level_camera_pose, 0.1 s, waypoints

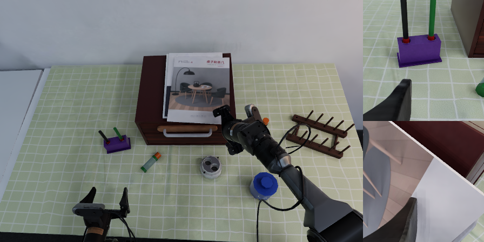R 79 740 371, -24 82 51, 34 57 -75, 100. L -299 799 186, 4 30 95, 100 0 -4, 100. Camera 945, -7 88 48, 100 8 0
R520685343476582551534557425100 L425700296504530595600500496100

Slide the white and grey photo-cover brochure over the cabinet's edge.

R521693333481589541538545419100
